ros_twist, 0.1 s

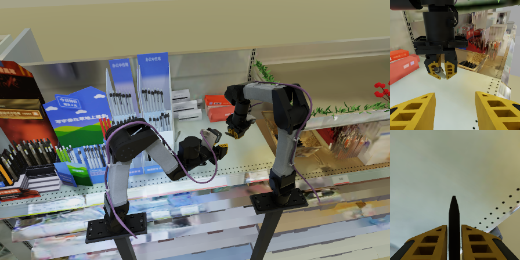R 298 -214 231, 0 7 -100, -83 -55 -4, 10. L 205 -121 290, 52 -85 -7, -85 -52 -2, 37. Camera -507 117 1004, 74 -13 -66, -18 -98 0

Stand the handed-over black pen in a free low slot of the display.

right_twist: {linear: {x: -0.031, y: 0.005, z: 0.017}, angular: {x: 0.05, y: 0.09, z: -0.02}}
right_gripper: {position: 0.005}
left_twist: {linear: {x: 0.000, y: 0.000, z: 0.000}, angular: {x: -0.01, y: -0.02, z: -0.01}}
left_gripper: {position: 0.036}
